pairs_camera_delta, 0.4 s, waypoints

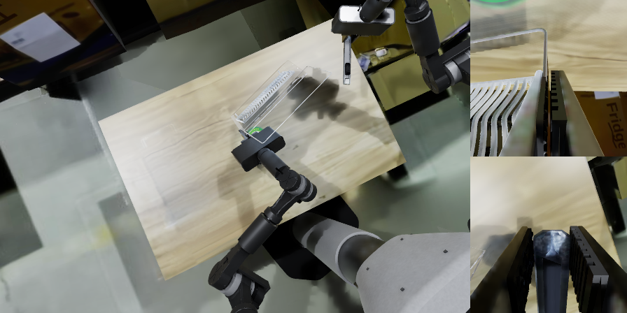R 344 -360 1019, -1 7 100, 100 5 0, 21. L 27 -76 1097, -41 -49 77, -83 56 -9, 2. Camera 1169, 0 -8 -100

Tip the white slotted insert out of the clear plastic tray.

R: position x=+0 y=+0 z=-1 rotation rx=+0.1 ry=-0.1 rz=+0.7 grip=-21 | L: position x=+16 y=+15 z=+7 rotation rx=+11.3 ry=-10.2 rz=+1.1 grip=-2
